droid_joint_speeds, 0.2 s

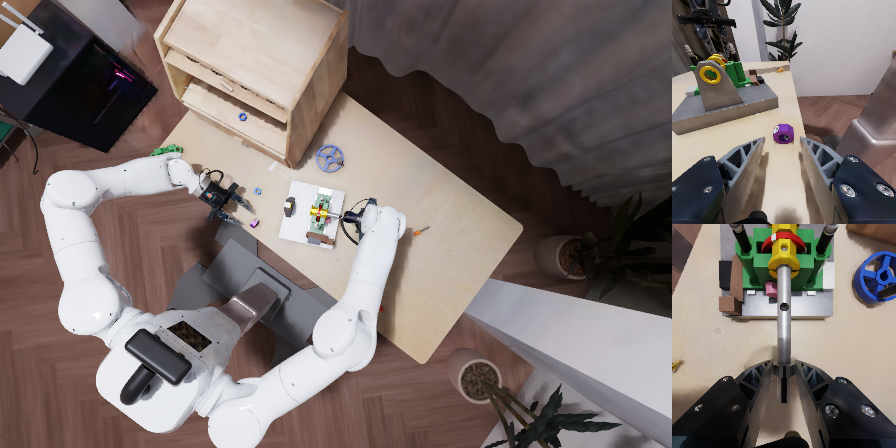R joints 13 -71 -57 -55 52 -11 60, 531 -176 99, -7 17 -98, 92 38 0, 26. L joints 19 -29 34 -80 -56 -38 -46, 317 160 39, -3 -90 -44, -100 4 0, 42. Camera 429 -148 1280, 4 3 -100, 58 -81 0

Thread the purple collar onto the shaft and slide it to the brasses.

[0.00, 0.00, 0.00, 0.00, 0.00, 0.00, 0.00, 1.00, 0.33, -0.27, -0.06, 0.37, -0.32, -0.44, -0.07, 0.47]
